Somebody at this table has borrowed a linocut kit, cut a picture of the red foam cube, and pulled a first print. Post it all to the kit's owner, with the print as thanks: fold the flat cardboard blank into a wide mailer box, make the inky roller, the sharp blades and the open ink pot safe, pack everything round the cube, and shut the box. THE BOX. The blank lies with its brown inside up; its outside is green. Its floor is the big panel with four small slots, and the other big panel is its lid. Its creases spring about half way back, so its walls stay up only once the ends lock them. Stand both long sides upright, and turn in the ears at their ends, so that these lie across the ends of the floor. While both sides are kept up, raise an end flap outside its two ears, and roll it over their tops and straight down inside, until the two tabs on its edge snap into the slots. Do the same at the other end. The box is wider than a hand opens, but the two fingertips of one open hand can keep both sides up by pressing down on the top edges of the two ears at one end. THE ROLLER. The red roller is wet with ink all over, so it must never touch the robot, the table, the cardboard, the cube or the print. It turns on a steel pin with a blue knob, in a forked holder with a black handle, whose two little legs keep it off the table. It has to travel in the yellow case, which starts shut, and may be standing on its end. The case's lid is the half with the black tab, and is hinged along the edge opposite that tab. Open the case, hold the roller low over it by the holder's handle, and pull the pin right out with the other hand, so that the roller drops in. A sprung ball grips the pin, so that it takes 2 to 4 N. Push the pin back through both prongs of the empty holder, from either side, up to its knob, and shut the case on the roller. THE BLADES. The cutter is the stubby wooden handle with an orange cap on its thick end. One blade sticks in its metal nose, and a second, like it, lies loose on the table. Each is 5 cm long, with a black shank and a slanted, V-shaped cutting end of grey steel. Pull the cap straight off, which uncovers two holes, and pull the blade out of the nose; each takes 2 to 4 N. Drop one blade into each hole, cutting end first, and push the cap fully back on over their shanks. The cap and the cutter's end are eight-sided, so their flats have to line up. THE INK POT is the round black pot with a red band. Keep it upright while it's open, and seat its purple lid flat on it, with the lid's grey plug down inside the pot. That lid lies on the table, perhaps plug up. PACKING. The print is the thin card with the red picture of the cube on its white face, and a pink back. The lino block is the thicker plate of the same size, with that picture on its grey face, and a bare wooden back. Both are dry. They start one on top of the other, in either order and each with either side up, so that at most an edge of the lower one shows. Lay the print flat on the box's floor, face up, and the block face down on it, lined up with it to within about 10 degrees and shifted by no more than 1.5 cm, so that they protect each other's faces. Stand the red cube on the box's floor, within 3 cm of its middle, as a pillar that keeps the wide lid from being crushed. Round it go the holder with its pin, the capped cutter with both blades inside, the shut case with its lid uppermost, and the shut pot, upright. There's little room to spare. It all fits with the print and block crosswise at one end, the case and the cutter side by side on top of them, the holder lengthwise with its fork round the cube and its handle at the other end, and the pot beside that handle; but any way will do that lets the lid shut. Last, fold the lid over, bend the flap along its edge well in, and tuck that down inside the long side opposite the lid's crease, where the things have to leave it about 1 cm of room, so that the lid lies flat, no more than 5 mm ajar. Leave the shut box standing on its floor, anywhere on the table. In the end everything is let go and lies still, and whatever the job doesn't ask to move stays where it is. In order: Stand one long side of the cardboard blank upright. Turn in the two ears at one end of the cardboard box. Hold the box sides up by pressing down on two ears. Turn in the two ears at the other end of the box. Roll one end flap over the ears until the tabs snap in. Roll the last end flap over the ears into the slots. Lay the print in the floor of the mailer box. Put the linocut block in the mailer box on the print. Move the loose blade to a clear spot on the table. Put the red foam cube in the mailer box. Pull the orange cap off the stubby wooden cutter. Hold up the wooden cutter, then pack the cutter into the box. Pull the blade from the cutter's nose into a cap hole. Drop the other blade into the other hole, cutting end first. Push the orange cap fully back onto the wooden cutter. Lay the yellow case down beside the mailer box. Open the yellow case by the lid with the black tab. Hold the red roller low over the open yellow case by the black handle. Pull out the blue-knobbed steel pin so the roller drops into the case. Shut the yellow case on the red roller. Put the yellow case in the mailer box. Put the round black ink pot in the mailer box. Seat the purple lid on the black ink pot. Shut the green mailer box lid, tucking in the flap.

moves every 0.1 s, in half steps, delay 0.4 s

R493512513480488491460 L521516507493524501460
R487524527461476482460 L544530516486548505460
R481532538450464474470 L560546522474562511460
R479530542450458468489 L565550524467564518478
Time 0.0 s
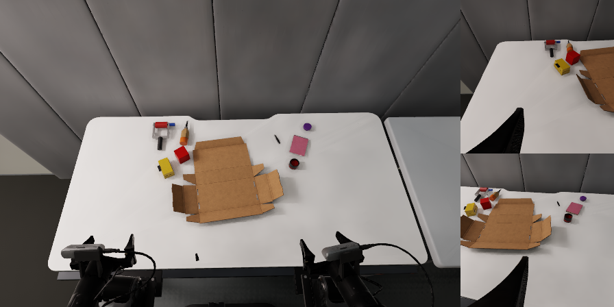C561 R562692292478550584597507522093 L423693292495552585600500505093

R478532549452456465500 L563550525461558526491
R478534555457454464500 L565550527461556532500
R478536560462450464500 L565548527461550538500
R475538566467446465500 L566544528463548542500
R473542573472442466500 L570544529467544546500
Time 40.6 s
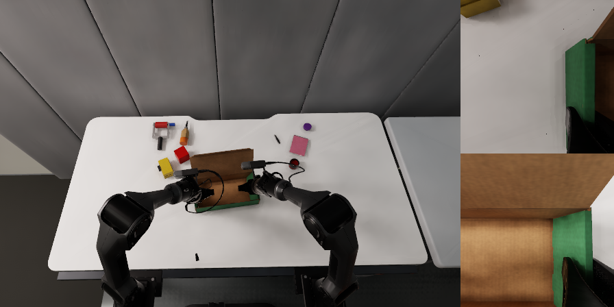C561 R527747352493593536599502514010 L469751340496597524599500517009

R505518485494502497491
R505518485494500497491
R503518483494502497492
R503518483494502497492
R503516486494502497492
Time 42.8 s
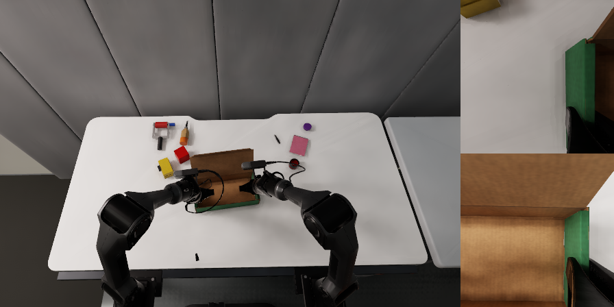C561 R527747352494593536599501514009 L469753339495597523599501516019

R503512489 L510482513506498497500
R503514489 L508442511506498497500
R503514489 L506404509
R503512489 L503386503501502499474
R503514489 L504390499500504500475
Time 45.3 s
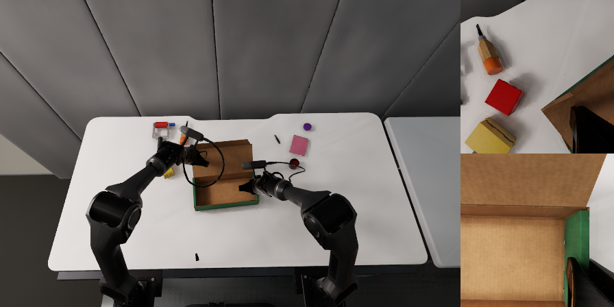C561 R527747352494593536599502512009 L471729371521588543590500456000

R503514489496496496492
R503514489496496496492
R503514489496496496492
R503514489496496496520
R503514489496496496520
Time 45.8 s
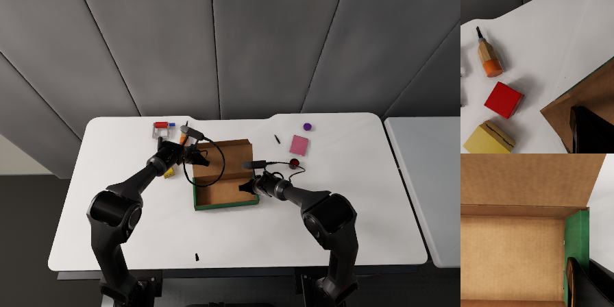C561 R527748352494593536599502512011 L472729372522587543590500456000

R504510490496496496514
R500486511
R497476520508496503500
R494476520508496503500
R495480518506498503500
R497438514510498504500
R500394508514498506500
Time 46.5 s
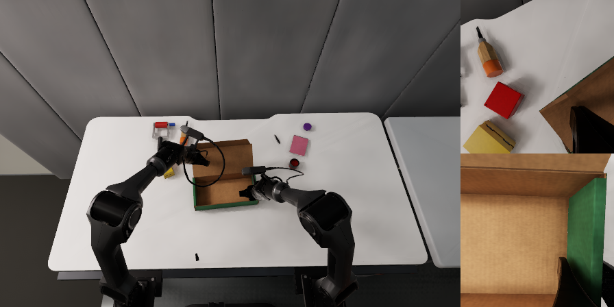C561 R528752347497595531599499512027 L472729372521587543590500456000

R526388524511510503540
R553406543506520500540
R585450568497530497540
R602478582492536497523
R609496590489538497510
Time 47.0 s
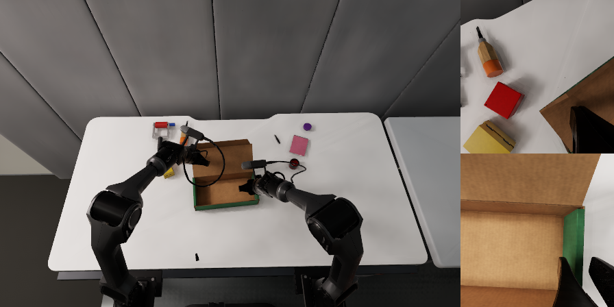C561 R527737351493592539599502514041 L472729372521587543590500456000

R610508591486536497500
R609510590487534498500
R609508590487532501500
R606508589490530504500
R606510589493528504500
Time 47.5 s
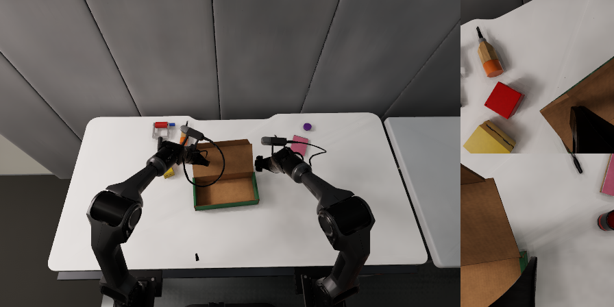C561 R548730371505593536599500487083 L472729372521587543590500456000

R584532569490520504500
R563554551486514505500
R538556528484508504500
R524548516487506504500
R511528506491502503500
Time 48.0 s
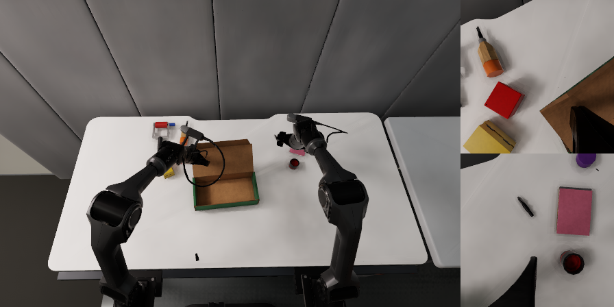C561 R569731391509595531595501469083 L472729372521587543590500456000

R506514500
R503508497
R500508497
R500508497
R500508497
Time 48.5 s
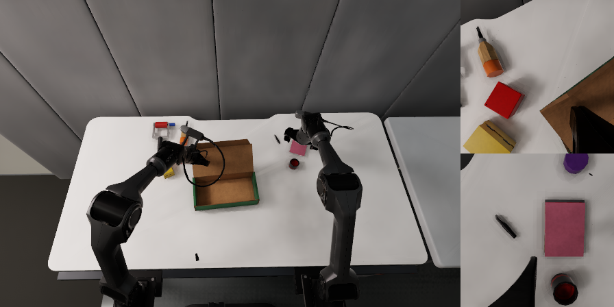C561 R573737394508596526594501466083 L472729372521587543590500456000

R501508496
R501504499
hold
hold
R504524507
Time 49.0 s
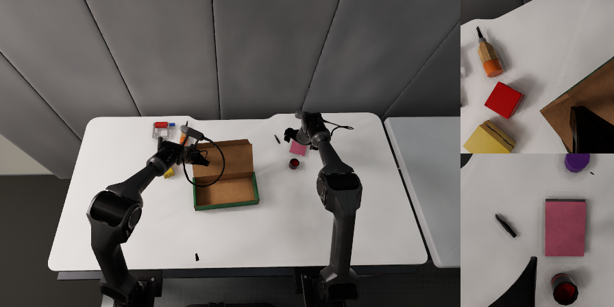C561 R573738394508597525594501466083 L472729372521587543590500456000

R508542514
R508538514
R507536518
R504528521504498499500
R504526524506496500500
